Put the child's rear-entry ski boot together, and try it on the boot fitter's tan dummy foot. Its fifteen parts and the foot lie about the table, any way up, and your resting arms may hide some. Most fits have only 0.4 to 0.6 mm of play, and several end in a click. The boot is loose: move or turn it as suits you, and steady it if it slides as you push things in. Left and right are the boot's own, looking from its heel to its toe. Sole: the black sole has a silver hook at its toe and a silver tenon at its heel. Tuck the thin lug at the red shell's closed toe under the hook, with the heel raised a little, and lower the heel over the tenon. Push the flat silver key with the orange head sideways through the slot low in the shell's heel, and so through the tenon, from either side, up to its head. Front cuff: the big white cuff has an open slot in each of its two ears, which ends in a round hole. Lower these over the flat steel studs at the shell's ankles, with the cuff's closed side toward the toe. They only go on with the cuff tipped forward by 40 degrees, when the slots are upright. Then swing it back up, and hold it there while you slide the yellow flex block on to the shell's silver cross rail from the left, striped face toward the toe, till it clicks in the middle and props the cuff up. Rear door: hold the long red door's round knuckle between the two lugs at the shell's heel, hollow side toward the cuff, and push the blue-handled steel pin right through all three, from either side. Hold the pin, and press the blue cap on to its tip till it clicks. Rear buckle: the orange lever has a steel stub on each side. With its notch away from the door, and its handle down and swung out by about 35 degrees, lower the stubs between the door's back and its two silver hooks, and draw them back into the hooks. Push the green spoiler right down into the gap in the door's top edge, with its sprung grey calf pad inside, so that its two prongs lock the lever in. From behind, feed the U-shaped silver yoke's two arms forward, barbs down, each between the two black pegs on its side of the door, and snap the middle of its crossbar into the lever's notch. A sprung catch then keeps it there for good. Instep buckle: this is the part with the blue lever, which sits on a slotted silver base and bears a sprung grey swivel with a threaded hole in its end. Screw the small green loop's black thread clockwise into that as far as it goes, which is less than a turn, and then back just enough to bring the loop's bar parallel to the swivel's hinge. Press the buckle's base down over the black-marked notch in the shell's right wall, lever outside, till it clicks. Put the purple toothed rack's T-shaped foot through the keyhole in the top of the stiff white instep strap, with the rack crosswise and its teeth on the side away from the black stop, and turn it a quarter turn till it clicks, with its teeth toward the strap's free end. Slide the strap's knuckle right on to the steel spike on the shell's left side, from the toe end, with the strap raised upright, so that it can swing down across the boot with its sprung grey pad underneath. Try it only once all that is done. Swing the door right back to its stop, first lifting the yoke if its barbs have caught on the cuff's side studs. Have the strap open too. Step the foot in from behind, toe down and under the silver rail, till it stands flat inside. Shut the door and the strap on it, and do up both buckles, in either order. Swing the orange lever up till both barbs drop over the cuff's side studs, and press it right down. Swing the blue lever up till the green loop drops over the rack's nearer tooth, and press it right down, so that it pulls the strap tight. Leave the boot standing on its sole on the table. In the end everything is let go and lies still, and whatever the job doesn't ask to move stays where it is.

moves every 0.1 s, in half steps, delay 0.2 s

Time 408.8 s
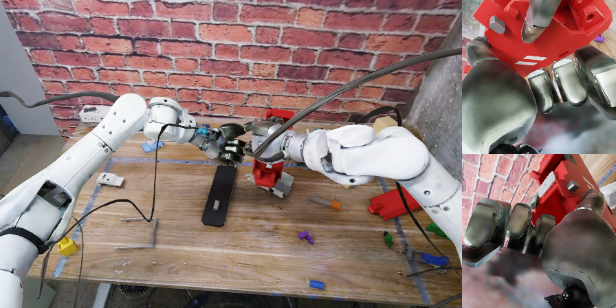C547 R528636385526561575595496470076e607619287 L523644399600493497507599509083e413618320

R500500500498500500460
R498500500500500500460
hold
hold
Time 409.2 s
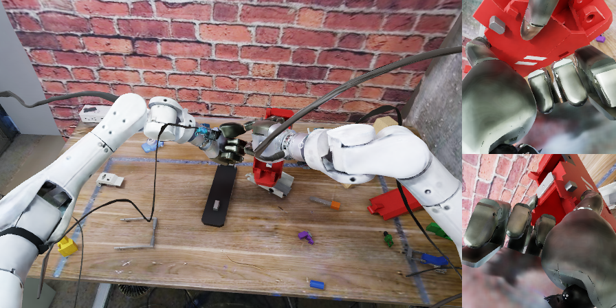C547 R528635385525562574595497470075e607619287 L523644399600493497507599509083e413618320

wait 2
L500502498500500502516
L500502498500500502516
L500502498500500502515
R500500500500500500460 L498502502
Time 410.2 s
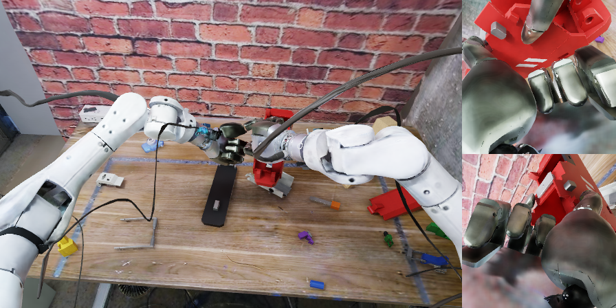C547 R527636385525562574595496470073e607619288 L523644398600493496507599509093e411618319

L496504504
L496502502
L496502504
L496502504
L496502504
L496504504
L496504504
L498504502
L498504502
L496504502
L496504502
L498504504
L468512504500496498500
L440520506502494498500
L421528510502492498500
R518500475500500500490 L425544514502486498500
R528500448498500500490 L434564509504480494500
R535500433498500500490 L438576505504478494500
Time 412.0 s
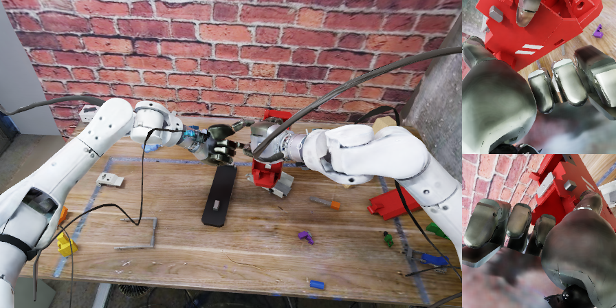C547 R528636381524563574596497472073e609618284 L511646400599489502510599513093e404622314

R539500433498500500490 L440582500502480494500
R539500431 L440578502502480494500
R537502433498500500490 L440578502504478494500
R537504433496502500490 L440580500504478494500
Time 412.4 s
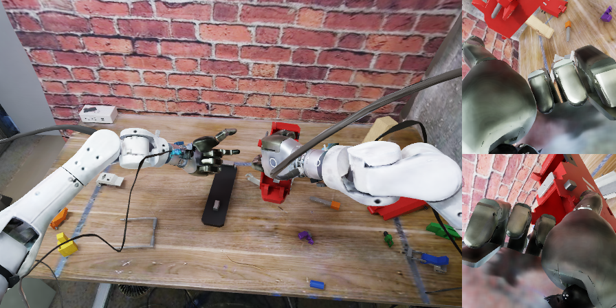C547 R534635368522564573596498473073e616614271 L501657402597482515515597518093e396630304

R539504431496502500490 L442580498502480494500
R539504433498500500490e507526425 L442580498502480494500
R537508429496500500490e494566442 L442578500504478494500
R529508428494500504490 L442580500502478494500
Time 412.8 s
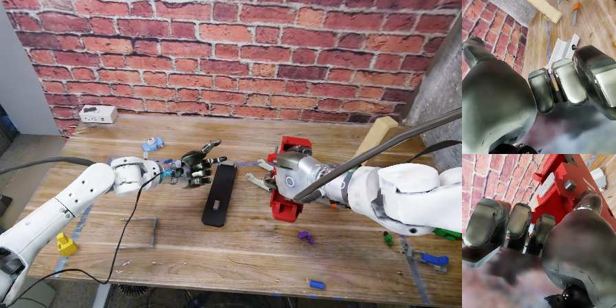C547 R541635354522566572596497473073e620613256 L491668404593475528518595525093e391637294

R525504430496500504490 L444580498502480494500
R504520468496500504490 L442578500502480494500
R476536498496500506490 L440580500502478494500
R461544511494498504490 L442580500502478494500
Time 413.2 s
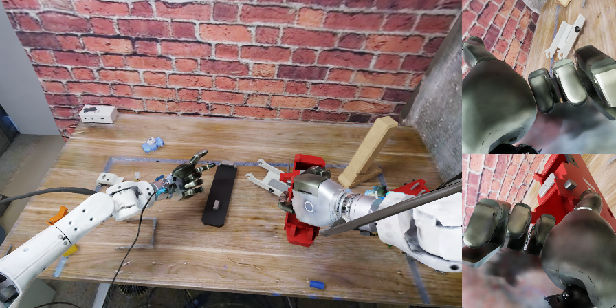C547 R543638345521568570596498473073e619621251 L481679405586468539520593531093e390643286

R451542520494496504490 L446580498504480494500
R450538534 L444580500504480494500
R451536542496498502490 L444578500501478492500
R449536542e481516568 L466556495498486496500
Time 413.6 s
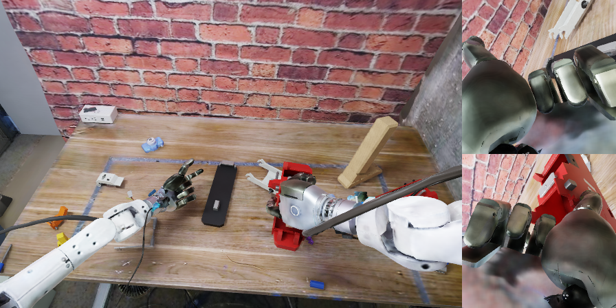C547 R535647350518571568597500474073e617624256 L471690407578461549521590538093e392648280

R449534544496498502490e471532570 L487534491
R445532544 L496514496
R441530542496496504490 L494512498
R443532542 L494512498
